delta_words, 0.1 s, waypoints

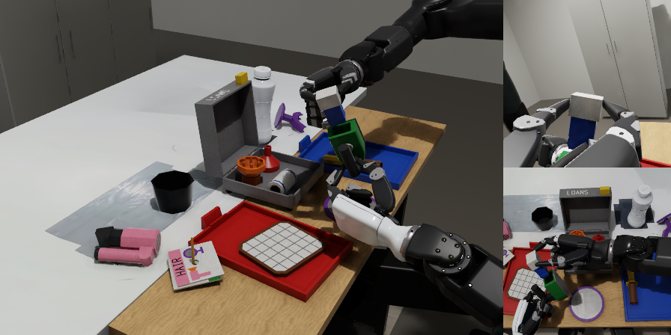R 123 311 820, -3 -12 -99, -96 29 -1, 34, tips 21 66 204, 17 121 203, 3 68 134, -20 76 137, -43 84 138. L 166 422 797, -13 -66 74, -90 39 18, 15, tips 7 92 183, 9 131 180, 20 97 133, 42 104 129, 65 111 125. Camera 578, 0 48 88, 100 -1 0

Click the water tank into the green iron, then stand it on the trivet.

R right 4 down 14 away 4 tipaway 0 close 11t500499500i500500500 L right 0 tipaway 0 close 10t500500500i500500500
